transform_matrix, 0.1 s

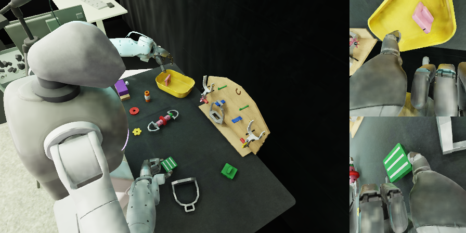R 264 -174 44, 94 7 -34, 8 -100 0, 57, tips -56 -63 202, -54 -134 201, -27 -79 96, -7 -82 91, 12 -87 82. L 574 371 134, 10 -17 -98, 82 57 -1, 72, tips -60 54 197, -60 140 197, -26 79 97, -7 82 92, 11 86 82. Camera 86 -554 926, 32 54 -78, 86 -51 0
right matrix: 0.339 0.078 0.938 0.264 0.025 -0.997 0.074 -0.174 0.940 -0.002 -0.340 0.044; gripper: 0.057; thumb: -0.056 -0.063 0.202; index: -0.054 -0.134 0.201; middle: -0.027 -0.079 0.096; ring: -0.007 -0.082 0.091; little: 0.012 -0.087 0.082
left matrix: -0.557 0.825 0.101 0.574 0.807 0.566 -0.170 0.371 -0.198 -0.013 -0.980 0.134; gripper: 0.072; thumb: -0.060 0.054 0.197; index: -0.060 0.140 0.197; middle: -0.026 0.079 0.097; ring: -0.007 0.082 0.092; little: 0.011 0.086 0.082

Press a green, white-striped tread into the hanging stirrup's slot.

right matrix: 0.341 0.076 0.937 0.264 0.025 -0.997 0.072 -0.175 0.940 -0.001 -0.341 0.064; gripper: 0.014
left gripper: 0.075; index: -0.060 0.140 0.198
